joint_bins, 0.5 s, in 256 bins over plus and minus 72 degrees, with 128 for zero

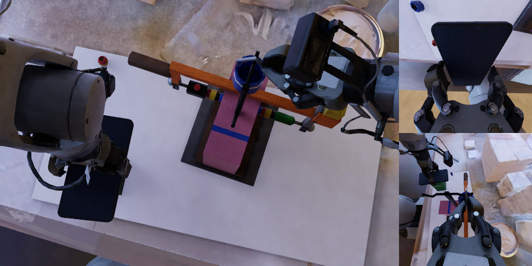R joints -31 -61 48 -87 -12 -50 63, 449 14 264, -3 88 -48, 100 3 0, 4. L joints 131 53 -114 -126 -83 39 -19, 250 213 125, -15 -4 -99, 21 -98 0, 91. Camera 222 25 864, 18 7 -98, 36 -93 0

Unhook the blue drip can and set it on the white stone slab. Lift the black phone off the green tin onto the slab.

137 121 126 146 129 120 130 0 118 131 132 126 125 126 123 157
